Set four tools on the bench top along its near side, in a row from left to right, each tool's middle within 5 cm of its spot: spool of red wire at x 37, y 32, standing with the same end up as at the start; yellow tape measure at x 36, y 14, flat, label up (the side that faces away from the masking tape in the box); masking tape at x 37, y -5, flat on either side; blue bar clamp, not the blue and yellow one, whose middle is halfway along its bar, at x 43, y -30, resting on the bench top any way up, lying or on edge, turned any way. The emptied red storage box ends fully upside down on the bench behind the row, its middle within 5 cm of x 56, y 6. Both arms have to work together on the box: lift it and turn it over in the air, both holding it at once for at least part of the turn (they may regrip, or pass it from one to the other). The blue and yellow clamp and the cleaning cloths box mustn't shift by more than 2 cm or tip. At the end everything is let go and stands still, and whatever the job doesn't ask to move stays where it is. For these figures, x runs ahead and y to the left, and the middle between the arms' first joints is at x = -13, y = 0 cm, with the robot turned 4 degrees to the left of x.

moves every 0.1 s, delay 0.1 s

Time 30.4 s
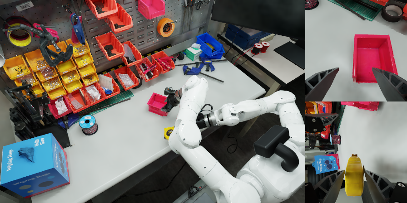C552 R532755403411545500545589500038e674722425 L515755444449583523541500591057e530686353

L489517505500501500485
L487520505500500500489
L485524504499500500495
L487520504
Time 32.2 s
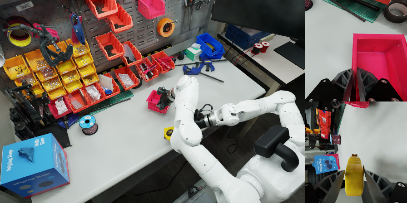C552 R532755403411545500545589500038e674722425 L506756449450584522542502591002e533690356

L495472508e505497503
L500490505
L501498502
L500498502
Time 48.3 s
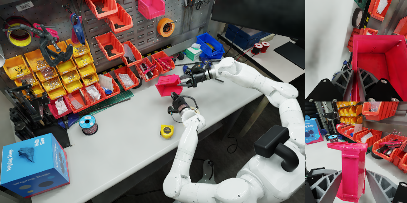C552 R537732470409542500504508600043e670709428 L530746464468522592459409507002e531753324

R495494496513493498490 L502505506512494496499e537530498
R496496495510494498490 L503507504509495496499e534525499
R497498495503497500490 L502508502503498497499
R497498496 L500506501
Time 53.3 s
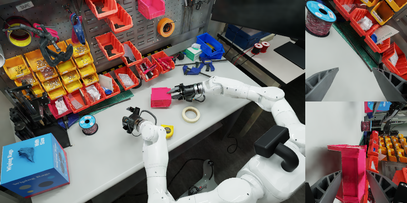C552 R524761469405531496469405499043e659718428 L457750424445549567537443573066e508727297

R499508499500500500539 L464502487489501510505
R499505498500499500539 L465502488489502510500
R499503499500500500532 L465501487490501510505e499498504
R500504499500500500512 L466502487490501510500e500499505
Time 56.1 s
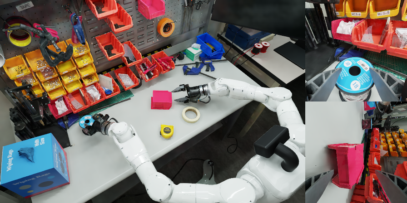C552 R535757470405531502469405510080e671717427 L405756421425539553558500581047e509722317

R519476515489513501500 L485513506501499501494
R522484517489513501500 L492512502
R526492521489514501500 L503507497
R526494521489514501500 L512507493
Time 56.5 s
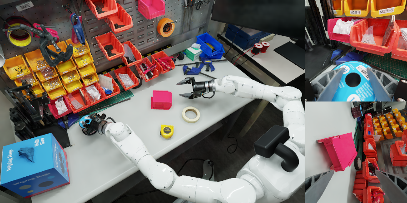C552 R542751476406532515474408529080e679714426 L402759423424537554557499582042e511722324

R526498521489514500500 L516507493
R525498521489513500500 L517507495
R525499521489513501500 L512507497
R526500522489513501500 L506507499
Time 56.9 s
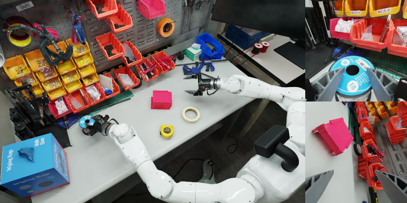C552 R554750487411535529484416551080e686712423 L407759420424537553557499582042e509724317

R526501521489513500500 L502507499
R525500522489513500500 L502506499
R524500522490513501500e507503496 L502506499
R525499523490513501500e506503496 L502507499
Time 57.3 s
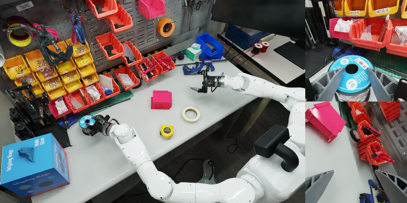C552 R565751496418541540495425566080e690712421 L407759420424537553557499582042e509724317

R526502522489513501500 L501506499
R526501523490513500500 L501506499
R526501523489513500500 L501506499
R525499523489513501500 L501506499
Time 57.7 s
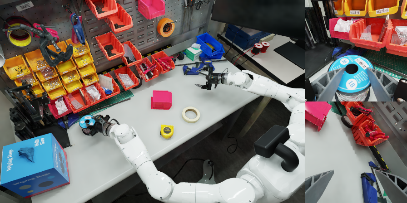C552 R576754504426548547509438578080e691712420 L407759420424537553557499582042e509724316

R525498524490513501500 L501506499
R525499524490513501500 L502506499
R525498524490513501500 L502506499
R523498523490513501500 L501506499
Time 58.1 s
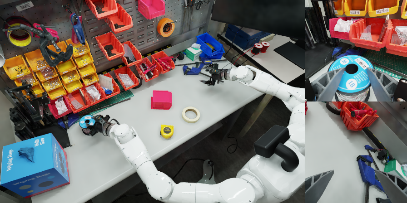C552 R587756513436556552525451584080e691711421 L407759420424537553557499582042e509724316

R521498521491512501500 L501506499
R517497518493510501500 L501506499
R513497514494508501500 L501506499
R506496508497504501500 L501506499
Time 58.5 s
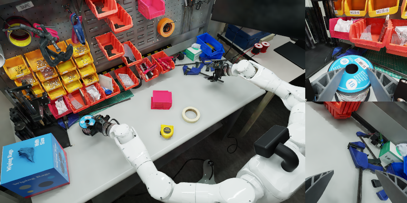C552 R595757520444563554538461584080e689711422 L407759420424537553557499582042e509724316

R505496507497503501500 L501506499
R506498507496504501500 L501506499
R506497508497504501500 L501506499
R504497506498503501500 L501506499
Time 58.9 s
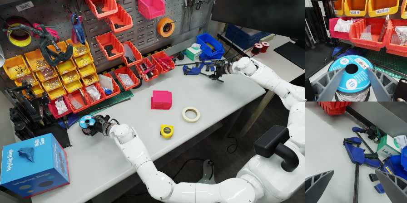C552 R598757522447565554543465584080e687710422 L407759420424537553557499582042e509724316

R503497506498503501500 L501506499
R503497506498503501500 L501506499
R503496505498502501500 L501506499
R503496505498502501500 L501506499
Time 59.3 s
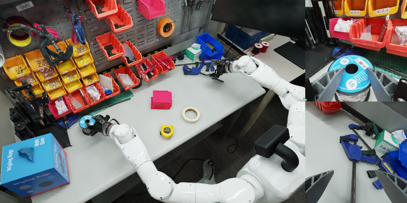C552 R600757524448566554546468583080e686710423 L407759420424537553557499582042e509724316

R501496504 L501506499
R498497501 L501506499
R498497500 L501506499
R498497500 L501506499
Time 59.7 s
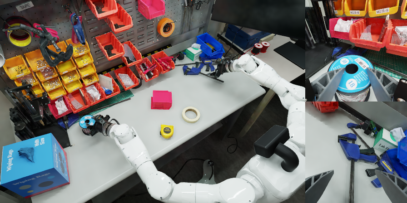C552 R601757525449567554547469583080e686710423 L407759420424537553557499582042e509724316

R498497500 L501506499
R498497500 L501506499
R499498500 L501506499
R499498500 L501506499
L501506499
L501506499
L501506499
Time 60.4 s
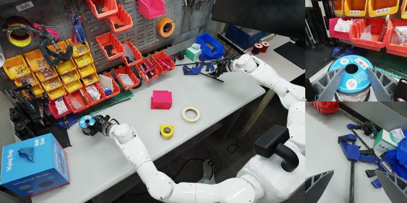C552 R601757525449567554547469583080e686710423 L407759420424537553557499582042e509724316

L501506499
L501506499
L501499499499500499524
L501492499499500499524
L495492501505502498522
L486491501512504496510
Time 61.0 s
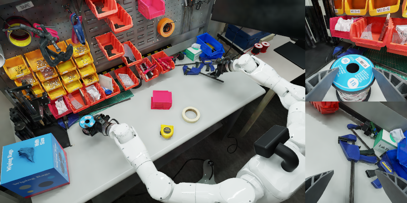C552 R601757525449567554547469583080e686710423 L408758421426538556559497581069e509723316

L477493494515503495513
L476493493515502496509
L482504497514500495505
L488515501514499494500
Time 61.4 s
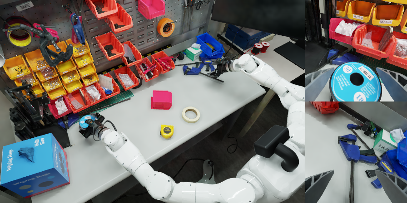C552 R601757525449567554547469583080e686710423 L401757420431531565562478575080e509724318

L495512504508499497500
L499506503
L508498506
L515497505
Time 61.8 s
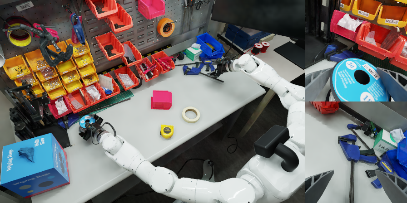C552 R601757525449567554547469583080e686710423 L400762422431528567559469574081e511726322

L521497506
L522498507
L521498507
L521497506
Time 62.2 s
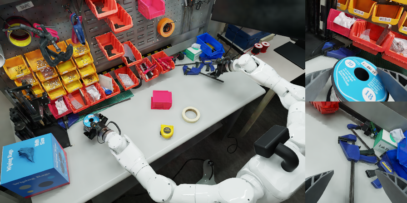C552 R601757525449567554547469583080e686710423 L407762423431528567560469574081e510728315

L513497504
L511497504
L511497503
L512497504
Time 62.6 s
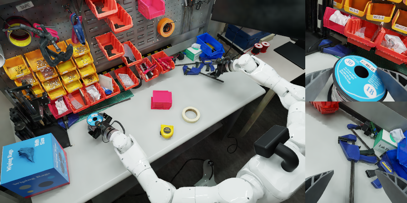C552 R601756525449567554547469583080e686710423 L413762424432528567560469574081e510730311

L508497503
L506497502
L506497502
L507497503
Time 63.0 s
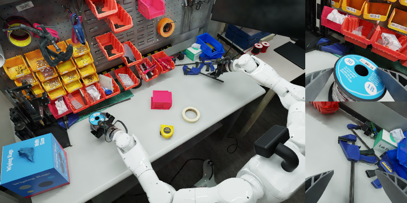C552 R601756525449567554547469583080e686710423 L416762425432528567560469574081e510730309

L508497503
L508497502
L505497502
L502497502
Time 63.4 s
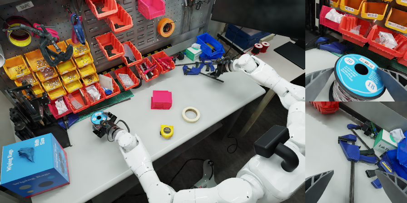C552 R601756525449567554547469583080e686710423 L419762425432528568560469574081e510731308

L500497501
L500497501
L500497501
L500498501
L500498501
L500498501
L500498500
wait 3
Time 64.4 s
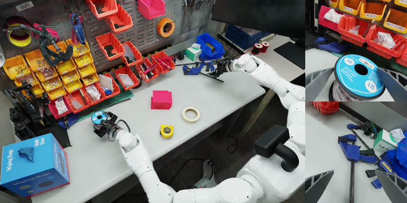C552 R601756525449567554547469583080e685710423 L419761426432528568560469573081e510731308

hold
R496509505498500503487 L493499503500508500500
R491517510497499507487 L488499507500516500500
R492525512496499508478 L484500507499517500500
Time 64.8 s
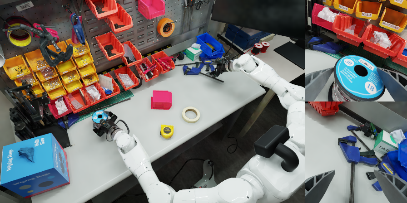C552 R599758526446565553548472583072e684711424 L419761428439527574567468567081e510730310

R493526512495500508485 L486503511499517500500
R492526512495500508480 L492502508499509500500
R492527513495499507487 L494502500
R493530511497500504492 L509502499
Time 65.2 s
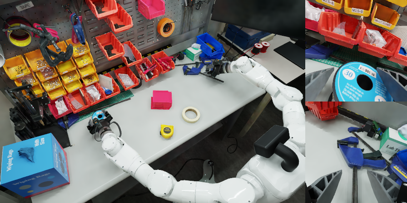C552 R595766531437561548549483586045e676715426 L415761432454527584578468553081e510725319

R494531510 L519503498
R494526507 L525502497
R495520506 L526502497
R498511503499500500460 L527502498
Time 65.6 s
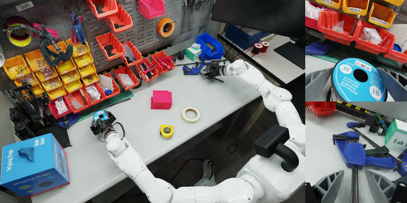C552 R591777536435560547550486586041e666718428 L423761430453528584578469555081e509728309

R500504500499500500460 L526502498
R501501501500500499475 L526502498
R500500500500500499489 L526503498
R500500500500500500489 L526503498
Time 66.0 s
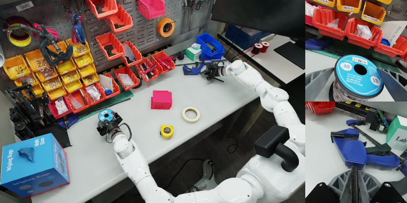C552 R591778536436561547550486586012e663719428 L432761429453528584578469554081e509729300

R500501500500499500489 L526502498
L512491496496499499500
L499481495492498499500
R499492496 L496472498489496500500
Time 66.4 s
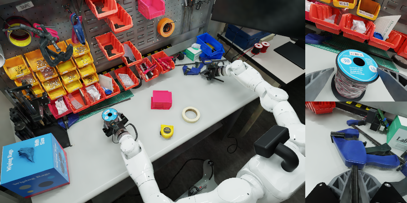C552 R591778536435560547549486586012e664718428 L437759427452534581577471558081e508727297

R498483493 L500475501486495499500
R496474492 L507482505488497499500
R496471493 L506488505492498500500e500498515
R495473494 L504496503494498499500e501501512
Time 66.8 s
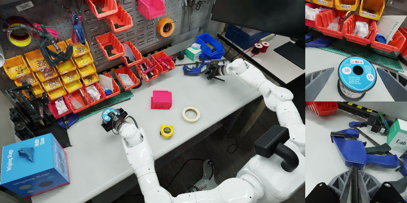C552 R591773533437562546549486586012e669717428 L437753426448547571573481566081e507723301

R496478496 L503497502496499499500
R496481497 L501498501496499500500
R497484499 L501499500496499500500
R498489501 L505500502493498499500
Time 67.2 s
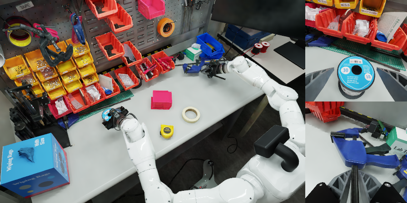C552 R589766530436562546549486586012e673715427 L439751427447552567571485568081e507722306

R499493502 L506500501489496499500
R500495502 L507498504491497499500
R500495502 L506498504491497499500
R499495502 L505500501488496499500
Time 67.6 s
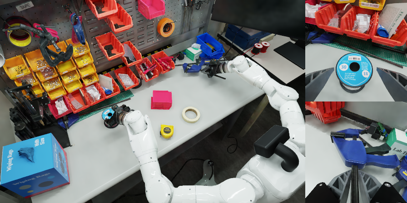C552 R590766530436562546549486586012e673715427 L440752427444562555567494574081e507720313

R499495502 L507498504490497499500
R499496501 L503498503495499500500
R498497500
L499502499
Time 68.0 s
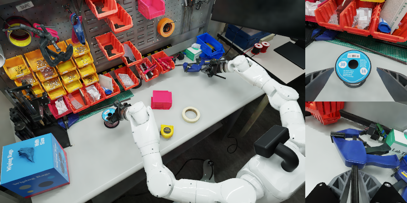C552 R589765530436561547549486586012e674715427 L442751428444567549565500576081e509719320

hold
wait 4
R504500487 L491505506501499501500
R507501474 L483510512503499503500
R511504467 L479514513503498503500
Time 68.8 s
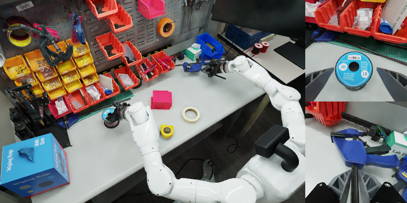C552 R590763526435560547549486586012e679715425 L439753431442564550565500576081e509719322

R511505466 L479514512503498503500
R511504466 L480516513
R511504466 L480519513
R512504467 L481515512
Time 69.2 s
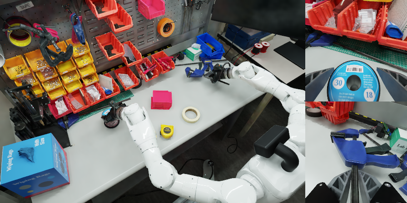C552 R593764513435560547549486586012e692714419 L431759437440561551564500577081e512718329

R511504467 L483511510
R511505467 L497506500
R511505467 L509502489
R511505467 L520502483497500496500
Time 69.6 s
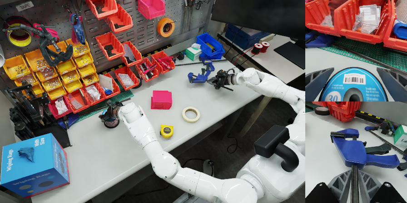C552 R597764500435560547549487586012e702711413 L429761437439561550563500578082e514717333

R511507467 L527503481494501493500
R509517474 L528502480494501492500
R508525482 L527502479494501492500
R506530490 L527502478495501493500
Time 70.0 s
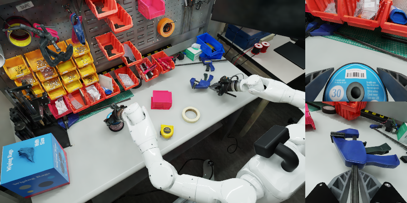C552 R599768490435560547549486586012e707708408 L439762429446572544563500577082e510720325

R504531495 L528503479495500494500
R503525498 L527503478496500496500
R502519499 L528502479497501497500e492497475
R502510500500501499529 L527502478498501497500e492494473
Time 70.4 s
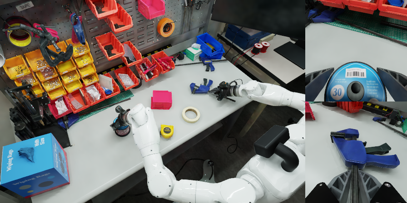C552 R600776489435560547549486586012e707709408 L451762420452578541563499577082e509721317

R502506499500501499529 L525503477497501498500
R502505498499500499522 L526504478497500498500
R503505498 L527503478
R506491494 L526503480498501498500e496493477
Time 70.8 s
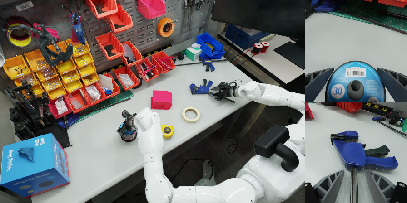C552 R600776489435560547549486586040e707709408 L461762411454580538563500577082e506719308

R509477490 L523503482e496489480
R507471493 L517503484
R507471494501500500512 L519503483498500499500
R507469493500500500512 L523503481498500497500
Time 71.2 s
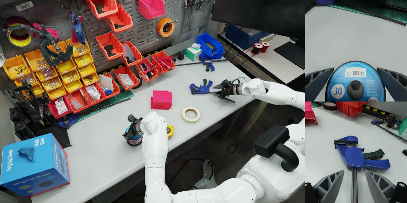C552 R602766486435560547550486586045e710705405 L469762404455581537563500577082e505717301

R505476495500500500507 L518503486
R502482498501500500516 L515503488e499490488
R502485498500500499515 L517503486e499488487
R502483499500500499522 L511489490
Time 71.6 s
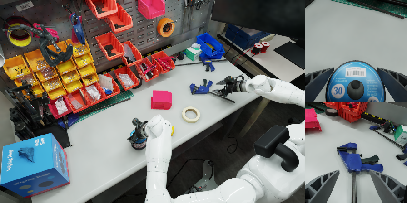C552 R603758484435560547550486586062e712703403 L475762400457582537563499577082e505715297

R501482500500500500516 L504475496
R501490500500500500508 L506470495
R502498500 L511476492e499481494
R502503499 L512483490e499481492
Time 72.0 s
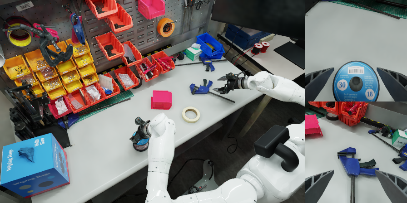C552 R603752485435559547550486586080e712703402 L480753396458583536564499577082e505710294

R502503499 L505489493
R502503499 L505492495
R502503499 L507494494
R502503499 L506493494e500486495
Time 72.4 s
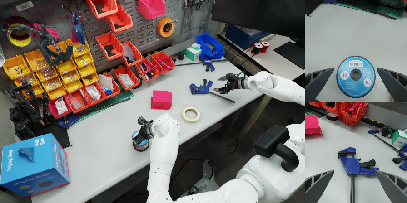C552 R603752485435560547550486586080e713703402 L483750394457583536564500577082e504705292

R501502499 L505493495e500484495
L503493495
L504495496
L504495495
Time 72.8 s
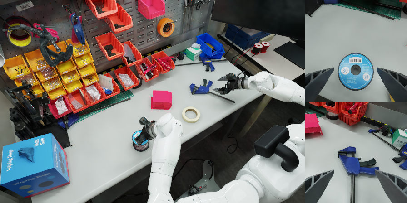C552 R603753484435560547550486586080e713703402 L484748392457583536564499577082e505702290

L504495495e501489497
L503496498e501487498
L500498498
hold
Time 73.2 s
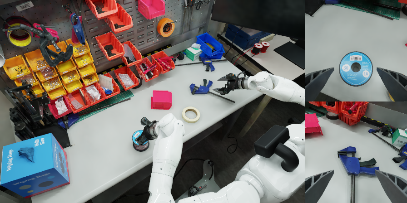C552 R603753484435560547550486586080e713703402 L485746391457583536564499577082e505699289

hold
hold
hold
hold
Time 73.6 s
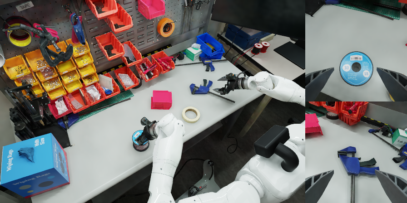C552 R603753484435560547550486586080e713703402 L485746391457583536564499577082e505699288

hold
hold
hold
hold
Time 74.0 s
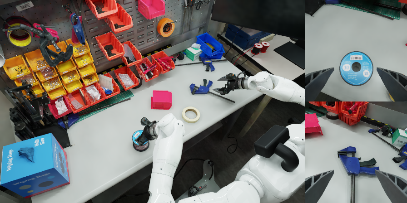C552 R603753484435560547550486586080e713703402 L486746391457583536564499577082e505699288

hold
hold
hold
hold
